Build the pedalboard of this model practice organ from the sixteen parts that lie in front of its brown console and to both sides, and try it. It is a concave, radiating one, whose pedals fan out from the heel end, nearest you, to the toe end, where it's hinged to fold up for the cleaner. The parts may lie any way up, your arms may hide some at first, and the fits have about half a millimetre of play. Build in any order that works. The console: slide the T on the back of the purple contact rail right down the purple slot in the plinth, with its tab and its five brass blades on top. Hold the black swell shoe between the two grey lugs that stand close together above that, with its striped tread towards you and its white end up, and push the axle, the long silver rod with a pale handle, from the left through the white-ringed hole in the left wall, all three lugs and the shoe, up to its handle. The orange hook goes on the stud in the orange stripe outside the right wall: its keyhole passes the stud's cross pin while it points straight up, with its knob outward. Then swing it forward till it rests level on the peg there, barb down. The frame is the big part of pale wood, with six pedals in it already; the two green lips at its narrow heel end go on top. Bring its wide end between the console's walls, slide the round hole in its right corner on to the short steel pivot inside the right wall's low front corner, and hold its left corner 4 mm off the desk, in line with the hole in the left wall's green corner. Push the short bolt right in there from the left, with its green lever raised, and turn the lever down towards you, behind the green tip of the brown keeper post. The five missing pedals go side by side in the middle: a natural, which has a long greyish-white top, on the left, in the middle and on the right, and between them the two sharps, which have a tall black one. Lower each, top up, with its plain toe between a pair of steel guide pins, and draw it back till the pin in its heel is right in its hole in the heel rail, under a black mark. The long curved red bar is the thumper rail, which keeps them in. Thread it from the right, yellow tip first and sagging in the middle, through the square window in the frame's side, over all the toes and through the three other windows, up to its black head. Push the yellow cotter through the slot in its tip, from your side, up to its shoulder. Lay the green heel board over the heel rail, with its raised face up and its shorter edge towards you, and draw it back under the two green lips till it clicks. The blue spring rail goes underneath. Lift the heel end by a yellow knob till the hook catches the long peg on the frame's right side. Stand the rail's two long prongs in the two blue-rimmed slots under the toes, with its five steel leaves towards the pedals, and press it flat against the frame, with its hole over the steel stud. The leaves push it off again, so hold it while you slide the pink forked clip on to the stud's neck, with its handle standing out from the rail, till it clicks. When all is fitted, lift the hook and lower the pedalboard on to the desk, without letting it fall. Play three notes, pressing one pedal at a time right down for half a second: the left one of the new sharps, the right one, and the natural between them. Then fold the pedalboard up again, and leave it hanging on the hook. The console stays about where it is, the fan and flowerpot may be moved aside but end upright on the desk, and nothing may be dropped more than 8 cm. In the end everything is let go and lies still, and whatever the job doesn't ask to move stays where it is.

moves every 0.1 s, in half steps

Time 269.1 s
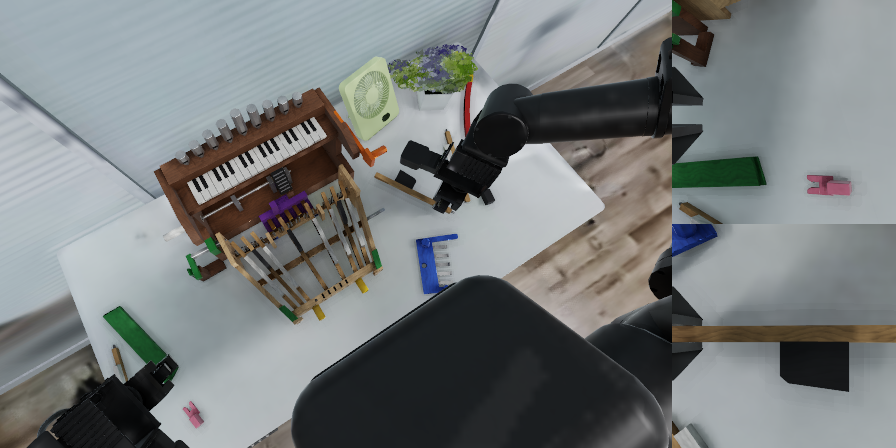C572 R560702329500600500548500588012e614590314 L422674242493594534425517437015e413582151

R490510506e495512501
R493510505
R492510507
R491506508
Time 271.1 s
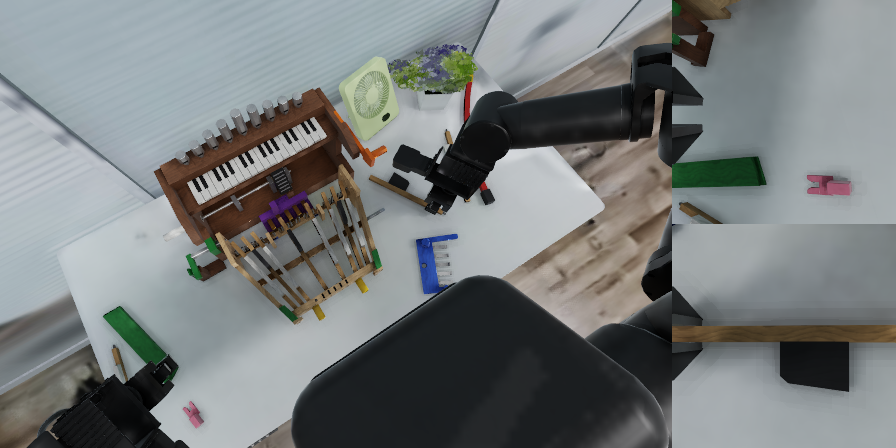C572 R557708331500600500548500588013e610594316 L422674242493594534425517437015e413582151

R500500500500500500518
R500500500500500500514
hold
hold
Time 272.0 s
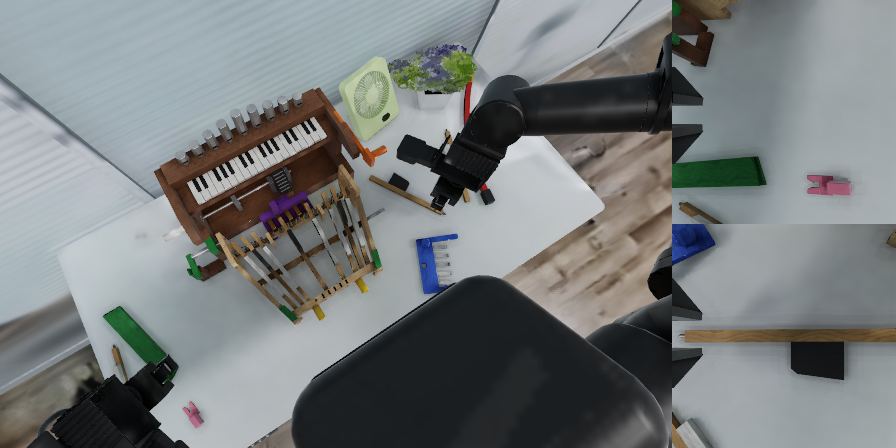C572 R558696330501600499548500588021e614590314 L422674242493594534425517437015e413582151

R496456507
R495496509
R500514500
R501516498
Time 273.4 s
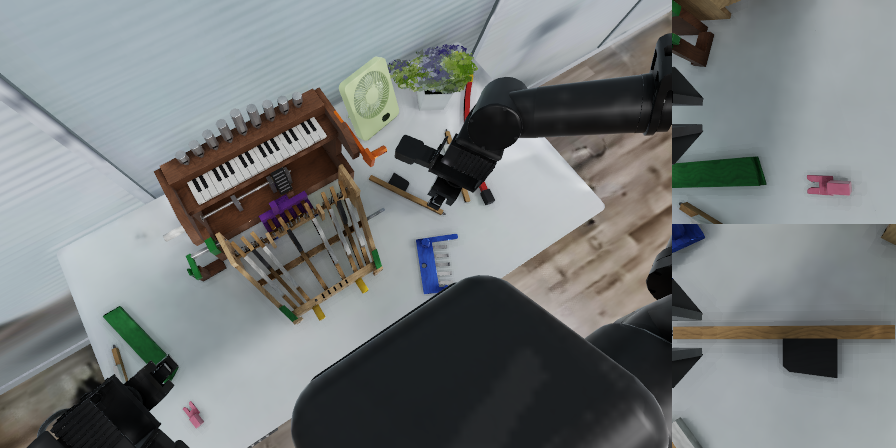C572 R557700331500600501548500588021e613591315 L422674242493594534425517437015e413582151

R502524497
R500524500
R501524498
R502516497
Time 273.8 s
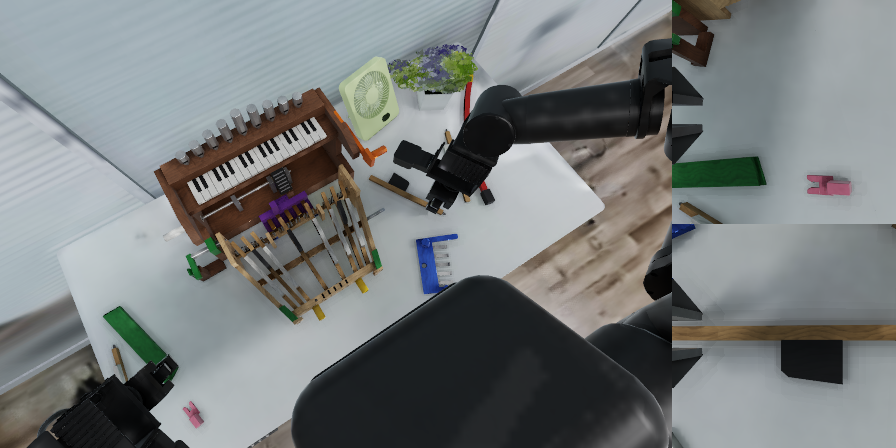C572 R557705331500600500548500588021e611593315 L422674242493594534425517437015e413582151

R501512498
R500514500
R501514498
R501514498
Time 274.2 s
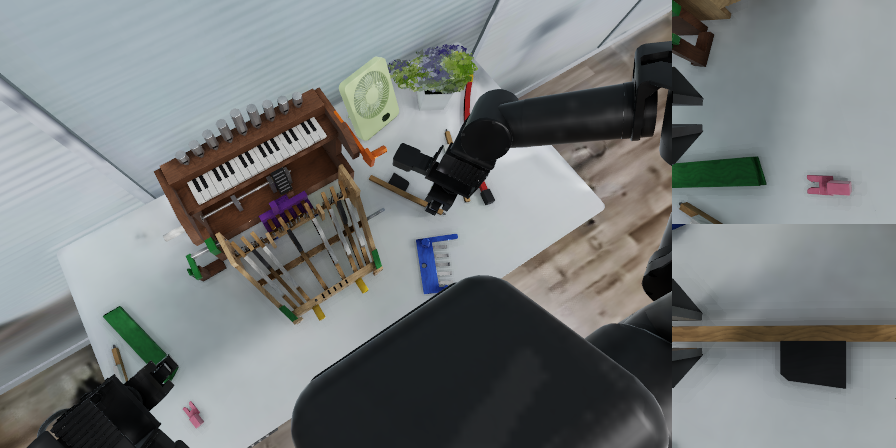C572 R557707331500600500548500588021e610594316 L422674242493594534425517437015e413582151

R500514500
R500508500
hold
hold
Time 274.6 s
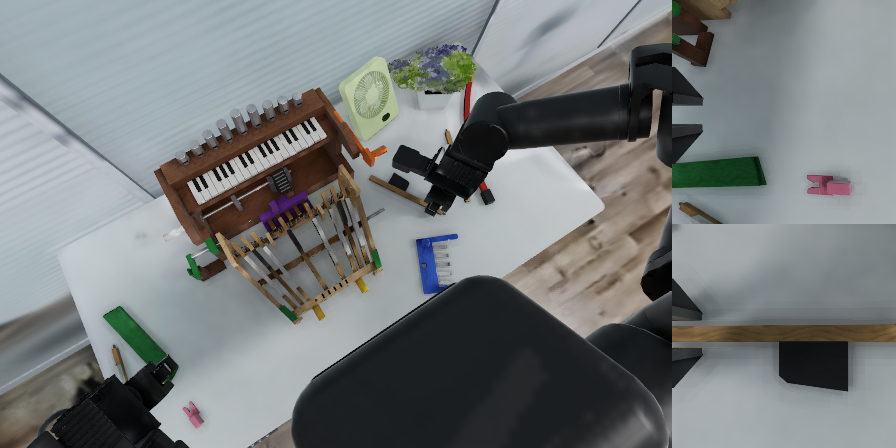C572 R557709331500600500548500588021e610595316 L422674242493594534425517437015e413582151

hold
R500500500500500500479
R500500500500500500479
R500500500500500500489
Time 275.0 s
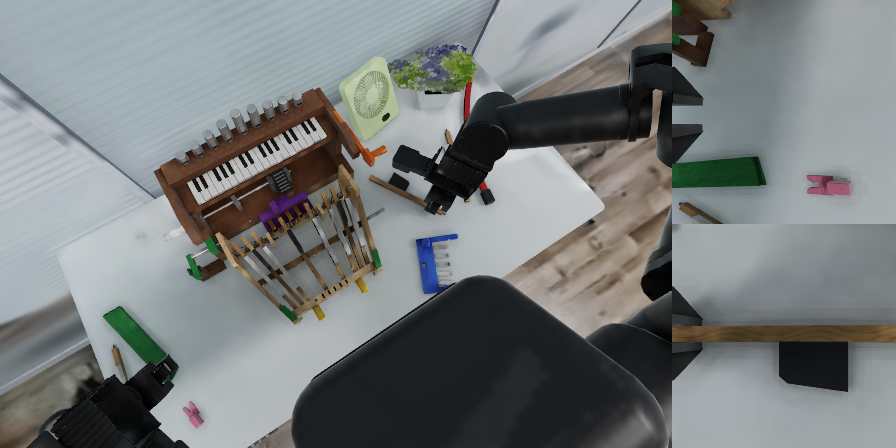C572 R557709331500600500548500588012e610594316 L422674242493594534425517437015e413582151

R500500500500500500489
R500500500500500500489
hold
R500474500
R500450500
R517446491
R538456478
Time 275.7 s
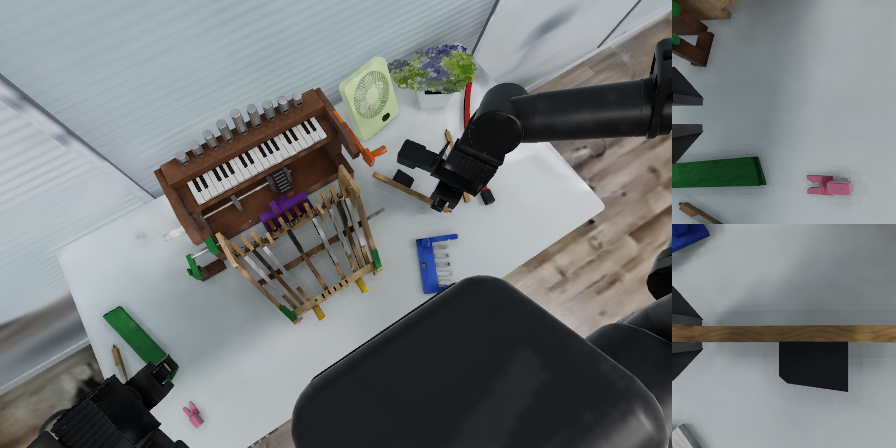C572 R560701329500600500548500588012e615591313 L422674242493594534425517437015e413582151

R554476466
R556490467
R534496476
R529502477
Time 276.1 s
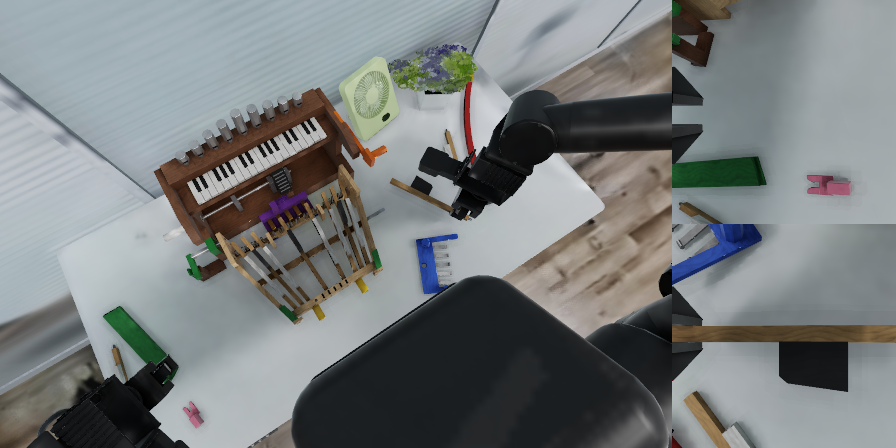C572 R569699324500600501548500588012e624589307 L422674242493594534425517437015e413582151

R532506477
R535508474
R521504484
R513508489
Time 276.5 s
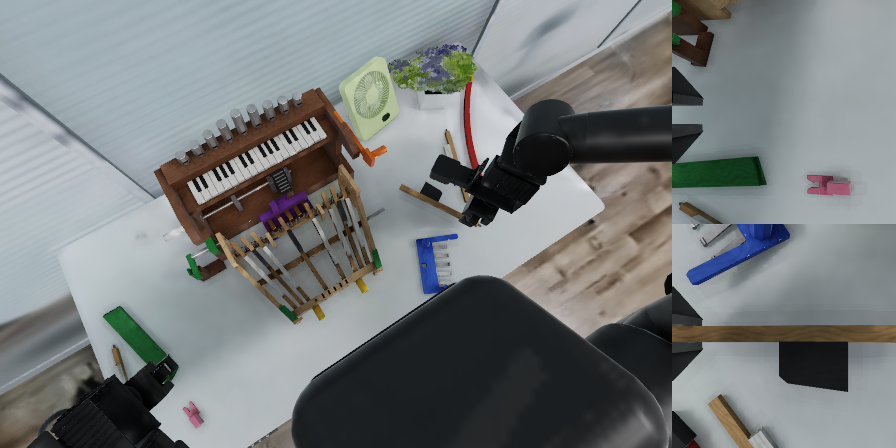C572 R574700320500600501548499588012e628588304 L422674242493594534425517437015e413582151

R512510491
R514512487
R512510491
R510508490
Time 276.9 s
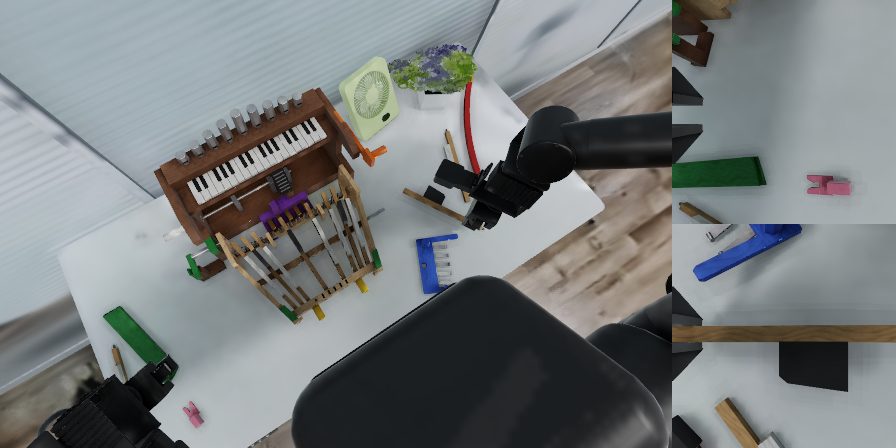C572 R577702319500600501548499588012e629588302 L422674242493594534425517437015e413582151

R510508490
R510510490
R508508493
R503502495
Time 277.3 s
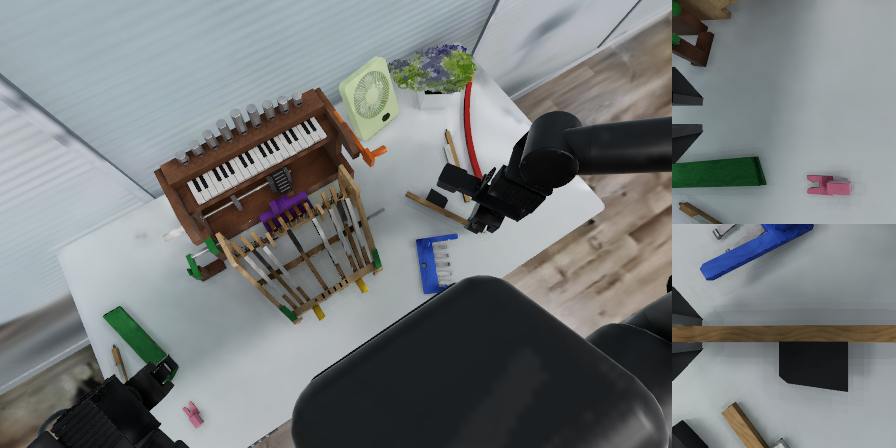C572 R579704318500600500548500588012e630588302 L422674242493594534425517437015e413582151

hold
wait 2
R501506498
R500514500
R501516498
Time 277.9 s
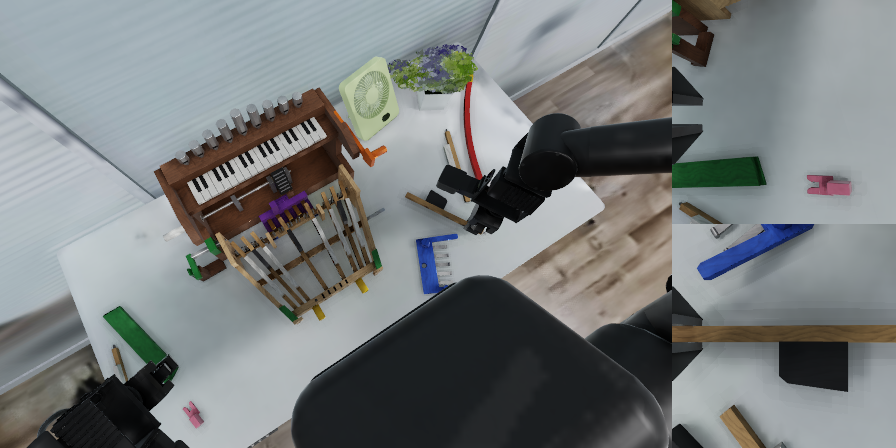C572 R578705317500600500548500588012e629589302 L422674242493594534425517437015e413582151

R501514498
R501514498
R500516500
R502510501
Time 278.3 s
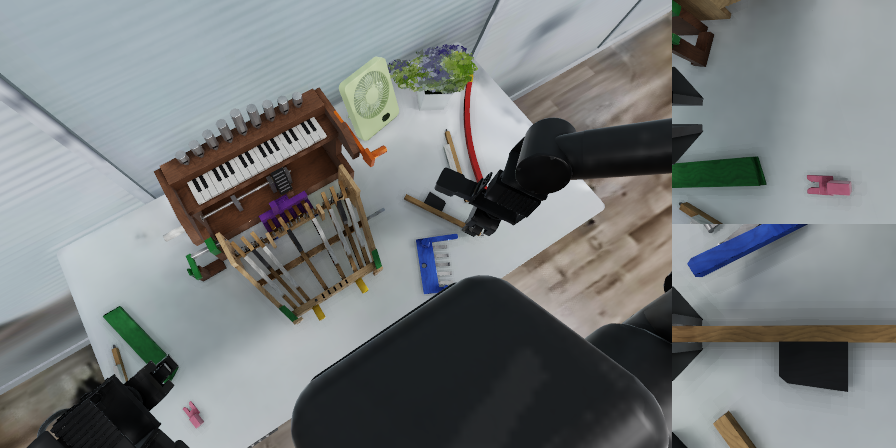C572 R578708317500600500548500588012e628590303 L422674242493594534425517437015e413582151

R502504501
hold
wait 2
R500500500498498499518
R500500500498498499518
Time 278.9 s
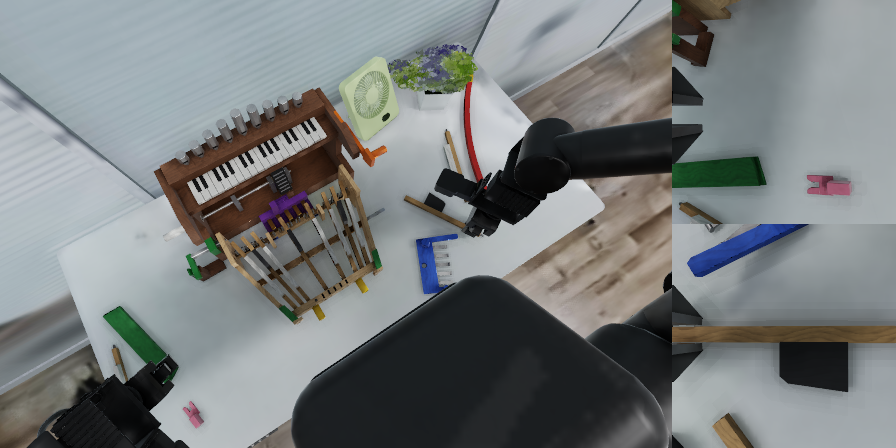C572 R578708317500600499547500588019e628590303 L422674242493594534425517437015e413582151

R501500503500500500514
hold
hold
hold
R502464501500500500492
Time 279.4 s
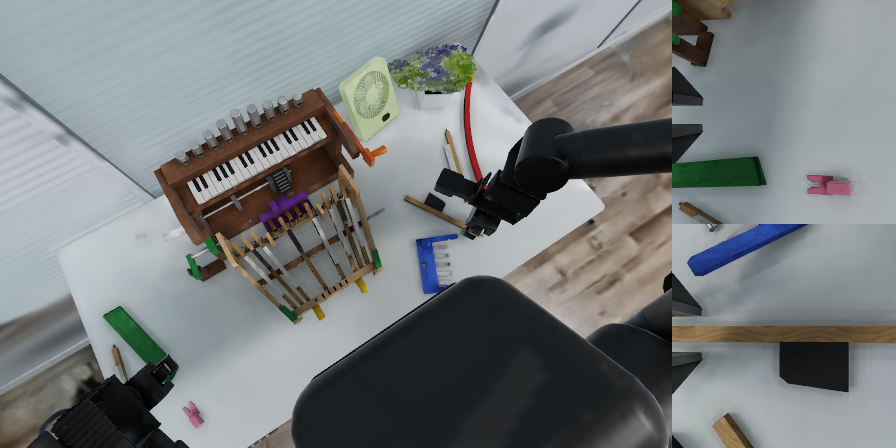C572 R579707317500600499547501588027e628589303 L422674242493594534425517437015e413582151

R500430500500500500492
R493414505503500502495
R493412508
R494456506
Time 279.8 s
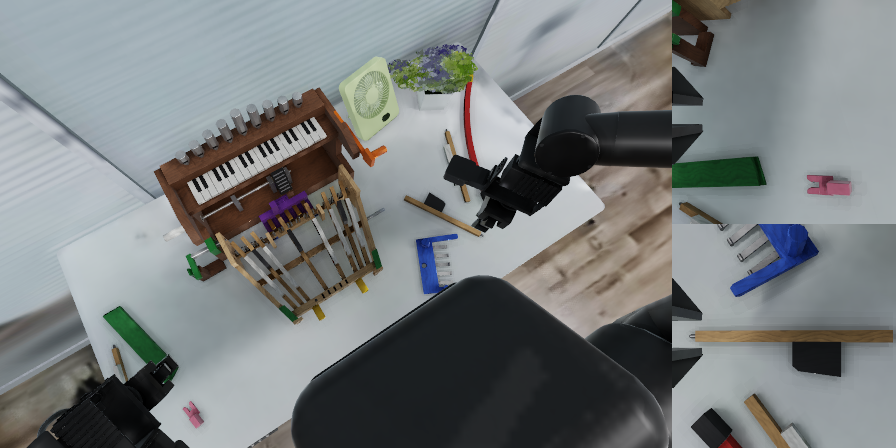C572 R579693317500600499548500588021e634585298 L422674242493594534425517437015e413582151

R493498508
R500514500
R502516497
R502516497
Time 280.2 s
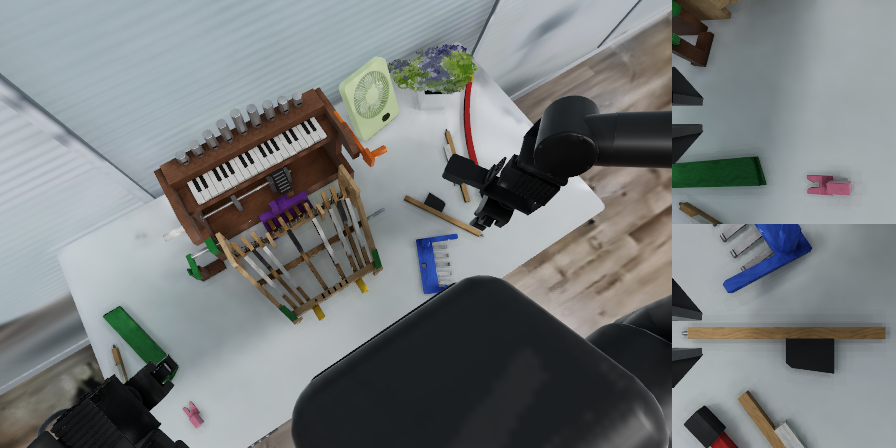C572 R579694317500600500547500588021e633586298 L422674242493594534425517437015e413582151

R502516497
R502512497
R500506496
hold
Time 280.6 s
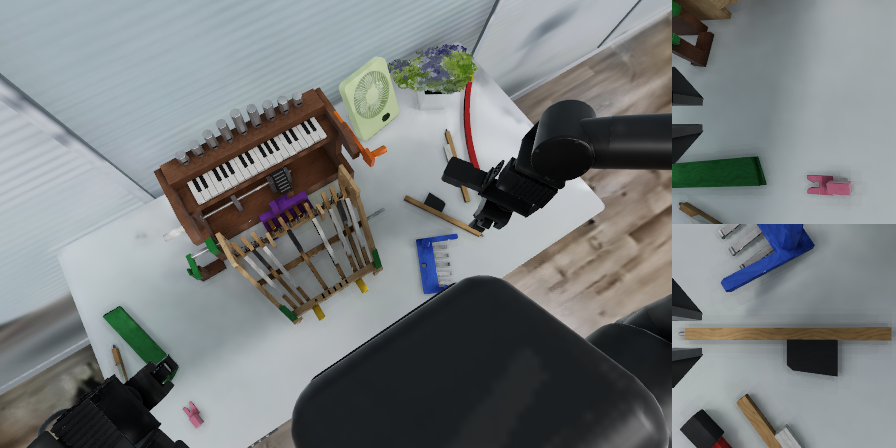C572 R579696317500600500547500588021e633586298 L422674242493594534425517437015e413582151

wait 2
R498522499
R498538499499502502500
R503530495
R505524496
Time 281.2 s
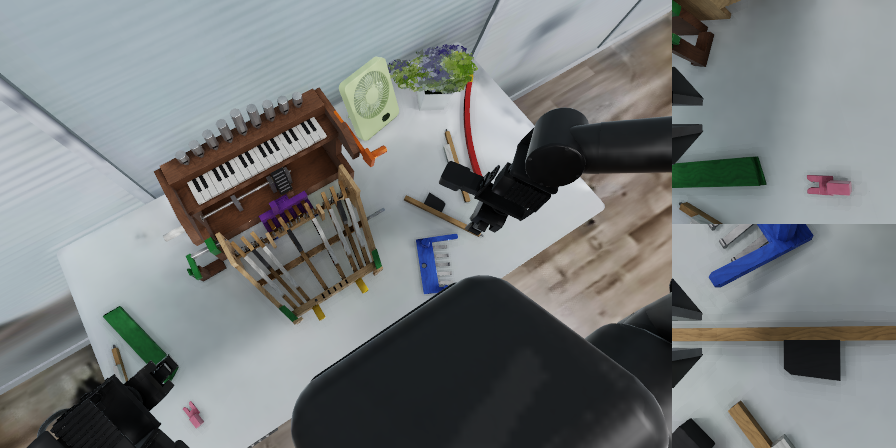C572 R578702317499600500548500588021e631587300 L422674242493594534425517437015e413582151

R501524498
R502522497
R502516497
R501512498
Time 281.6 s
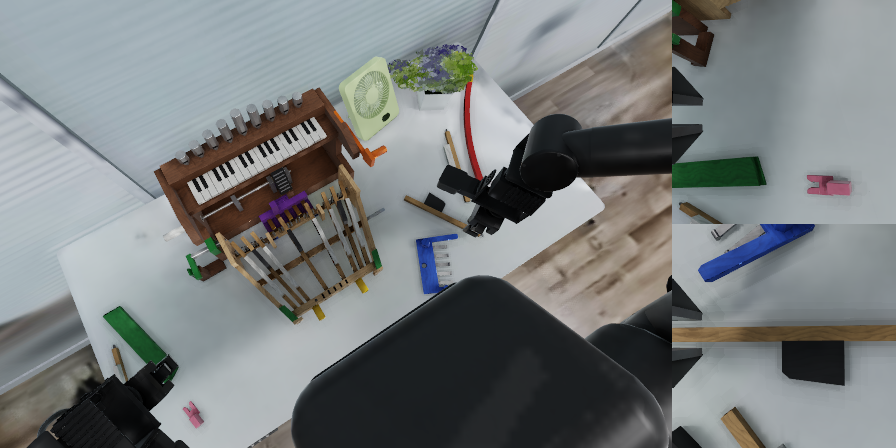C572 R578705317499600500548500588021e630589302 L422674242493594534425517437015e413582151

R500514500
R500516500
R501516498
R501512498
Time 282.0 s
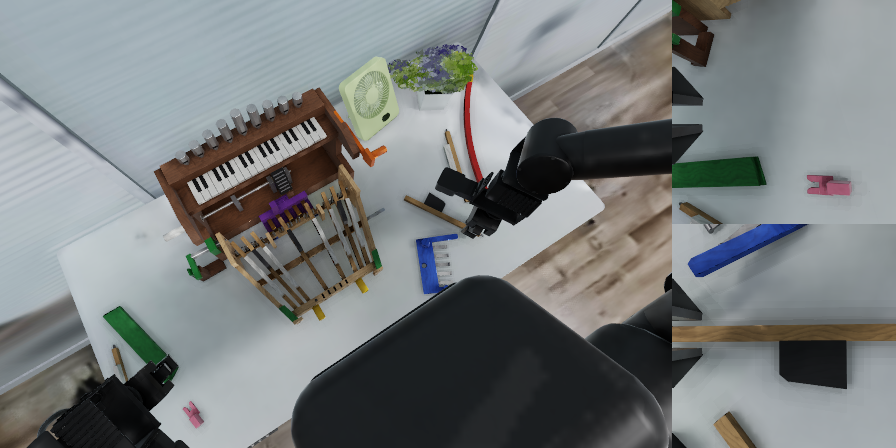C572 R578708317499600500548500588021e628590303 L422674242493594534425517437015e413582151

R501506498
hold
hold
hold
R500500500500500500479
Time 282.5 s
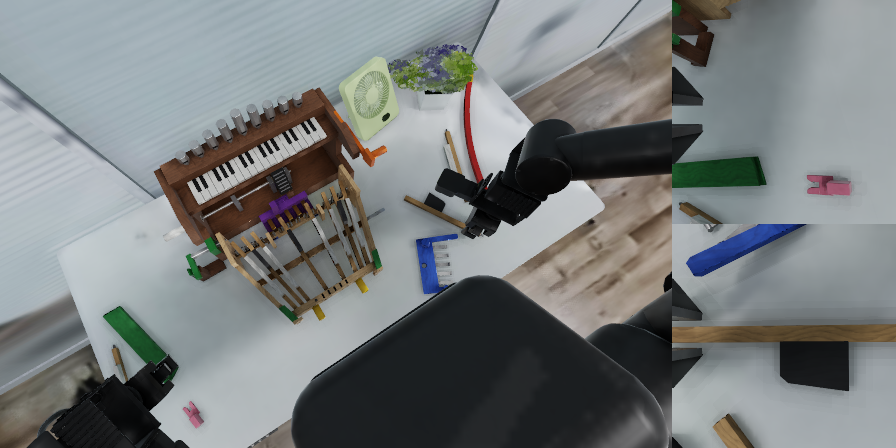C572 R578709317499600500548500588016e628590303 L422674242493594534425517437015e413582151

R500500500501500498479
R500500500500500500489
R501500498498500499489
R503500499498500499489
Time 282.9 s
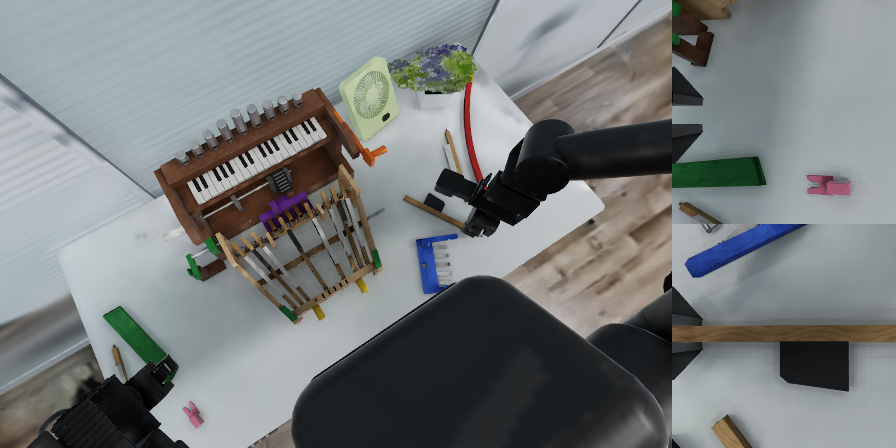C572 R578709317499600500548501588012e628590303 L422674242493594534425517437015e413582151

hold
hold
hold
R502474501
R502450501
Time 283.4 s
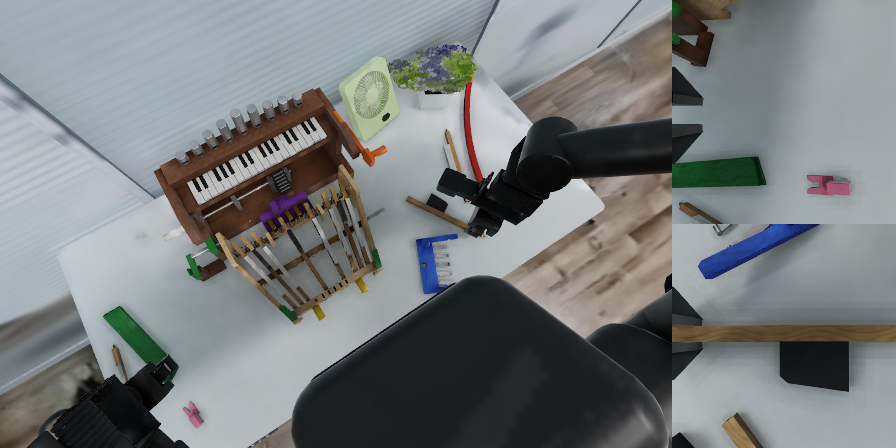C572 R580706316501600498548501588012e628589303 L422674242493594534425517437015e413582151

R471448518
R451456534
R440474542
R439488543
